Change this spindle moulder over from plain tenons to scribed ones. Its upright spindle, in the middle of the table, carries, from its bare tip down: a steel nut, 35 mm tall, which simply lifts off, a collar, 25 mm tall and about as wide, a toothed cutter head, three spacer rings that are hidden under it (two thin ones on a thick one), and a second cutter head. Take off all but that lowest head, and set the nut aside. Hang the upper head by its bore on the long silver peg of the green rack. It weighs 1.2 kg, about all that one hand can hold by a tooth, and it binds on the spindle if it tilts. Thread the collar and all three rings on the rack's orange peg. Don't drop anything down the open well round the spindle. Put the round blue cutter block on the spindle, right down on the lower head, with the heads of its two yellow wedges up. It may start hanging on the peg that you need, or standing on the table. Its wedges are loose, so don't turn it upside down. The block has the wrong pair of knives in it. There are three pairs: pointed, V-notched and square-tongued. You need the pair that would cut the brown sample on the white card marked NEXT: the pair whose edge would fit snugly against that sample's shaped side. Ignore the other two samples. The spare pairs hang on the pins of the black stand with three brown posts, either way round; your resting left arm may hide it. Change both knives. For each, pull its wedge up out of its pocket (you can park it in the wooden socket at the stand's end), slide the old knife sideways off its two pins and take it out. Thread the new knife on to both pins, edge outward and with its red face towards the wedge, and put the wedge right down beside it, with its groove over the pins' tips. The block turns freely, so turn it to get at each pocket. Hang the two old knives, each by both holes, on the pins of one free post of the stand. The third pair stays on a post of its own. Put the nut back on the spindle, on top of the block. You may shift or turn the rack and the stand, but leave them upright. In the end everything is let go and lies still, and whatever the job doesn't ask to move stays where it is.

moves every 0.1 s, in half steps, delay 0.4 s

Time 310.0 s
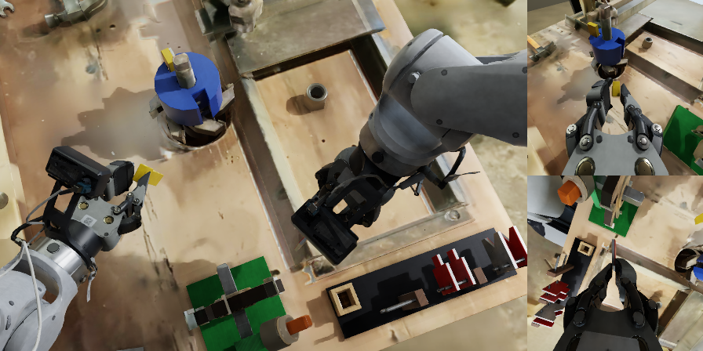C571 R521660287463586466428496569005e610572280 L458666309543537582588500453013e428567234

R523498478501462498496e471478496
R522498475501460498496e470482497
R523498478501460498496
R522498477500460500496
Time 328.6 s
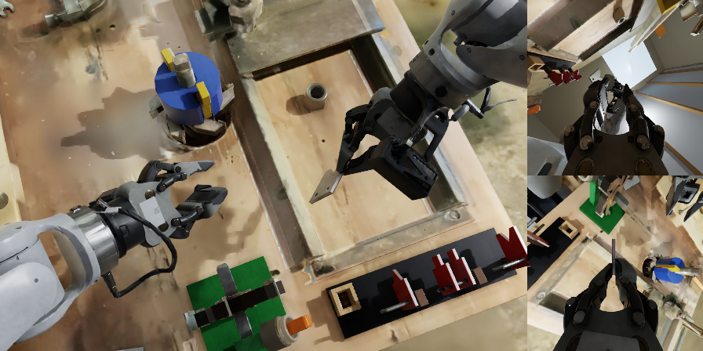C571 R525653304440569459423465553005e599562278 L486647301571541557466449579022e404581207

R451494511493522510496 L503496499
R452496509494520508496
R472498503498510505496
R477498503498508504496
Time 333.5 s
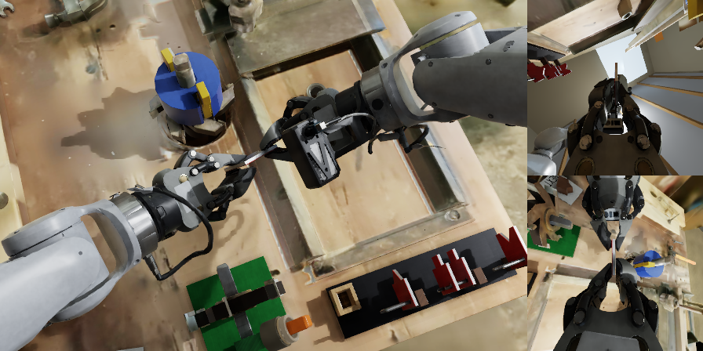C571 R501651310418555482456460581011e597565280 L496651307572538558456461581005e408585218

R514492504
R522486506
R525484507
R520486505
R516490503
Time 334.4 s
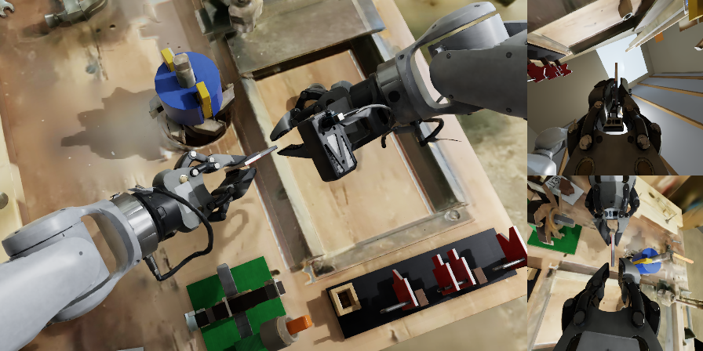C571 R505648311418554482456460581016e600564279 L496651307572538557456461581005e408585218

R511494501
R506498501
hold
L500500500521510516495
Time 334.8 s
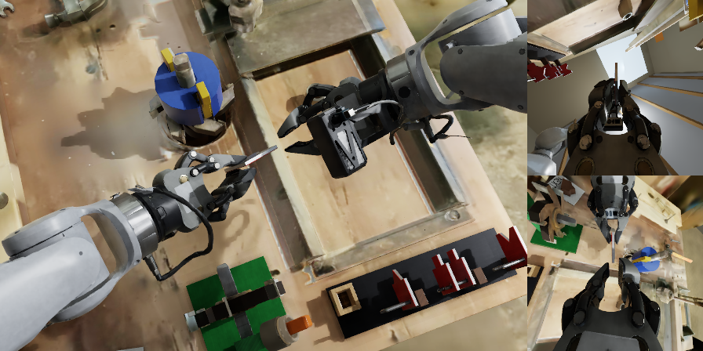C571 R507646312418554482456460581016e602563278 L496651307573538557456461581005e408585218

L500500500542522533495
L501502498560532547495
L501502498572538559495
L501504498577540564495e506488505
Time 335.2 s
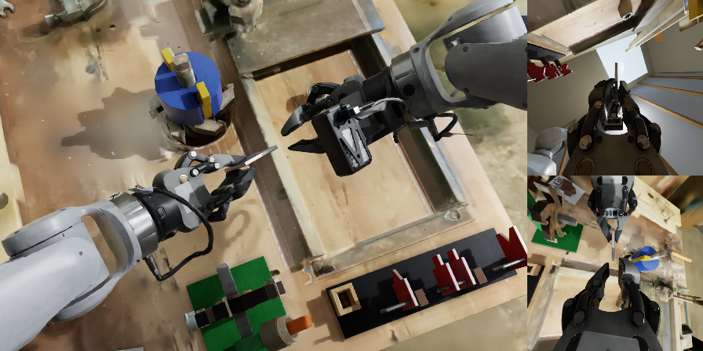C571 R508646312418554482456460581016e603563278 L496651307573538557456461581005e408585218

L501504498577540564495e505492504
L500502500576540559495
L498504499577540562495
L497504501577540564495
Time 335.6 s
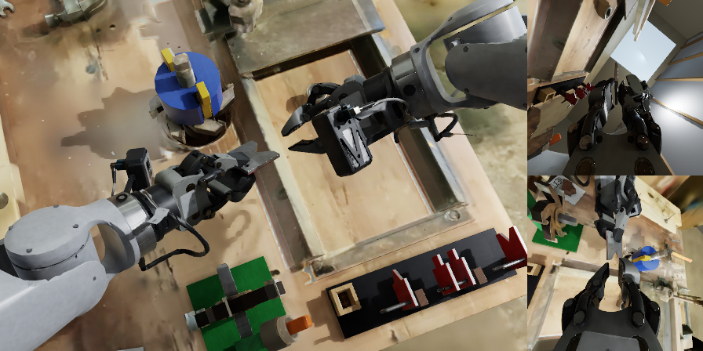C571 R508646312418554482456460581016e603563278 L496650307573537558499416555005e410581219

L500502500577540564495e508488506
L500500500577540562495e502496501
L500500500578540560495
L501504498577540562495
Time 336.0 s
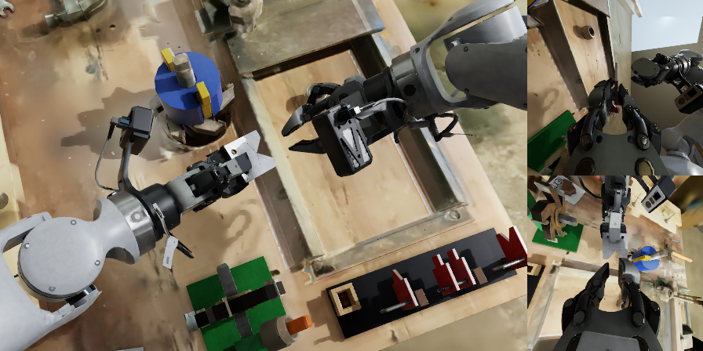C571 R508646312418554482456460581016e603563278 L496650307573537558549413495005e412577221

L501502498577540562495
L501500498569538556495e502498501
L504502495561534550495e498502499
L503500499550524536495
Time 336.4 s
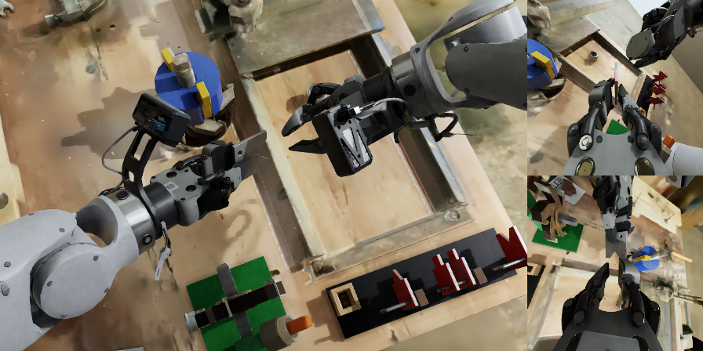C571 R508646312418554482456460581016e603563278 L496650307572538558569463438005e414575222

L504502495536520527495
L502502495518512515495
L502500496505504504495
hold
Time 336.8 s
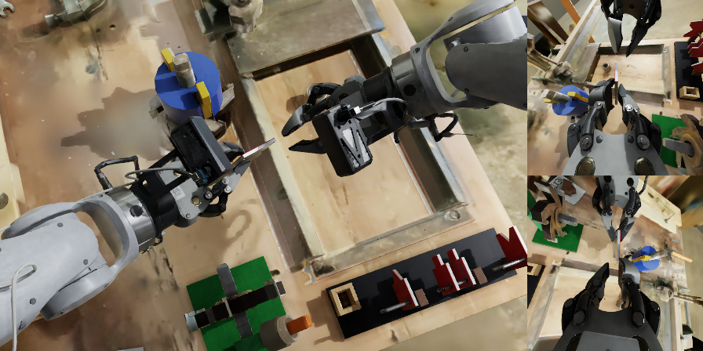C571 R508646312418554482456460581016e603563278 L495650308572538558553525419005e415573223

hold
L503502497
L503502497
L501502498
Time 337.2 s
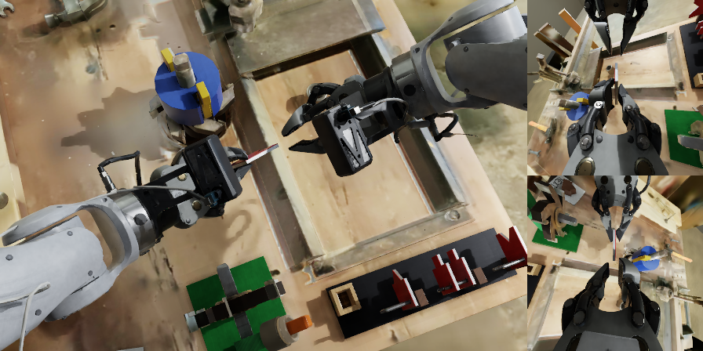C571 R508646312418554482456460581016e603563278 L496650307573538558544539419005e416572224

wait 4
R489506495499498502500
R479512493497498503500
R475514493
R478512494498500504500
R483510494
R486508496
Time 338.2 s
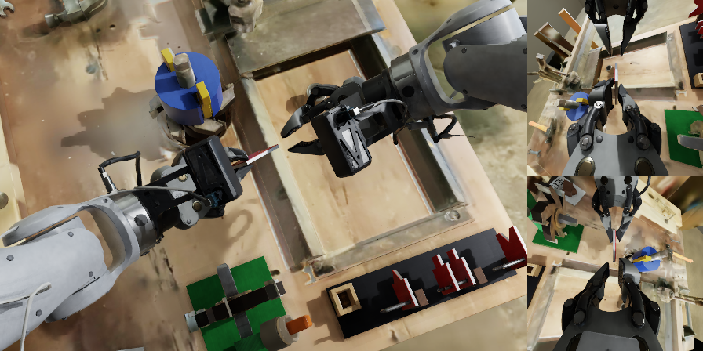C571 R507647311417553481456461581016e602563278 L496650307573538558544539419005e416572224

R486506498
R486506498
R486506498
R487506499
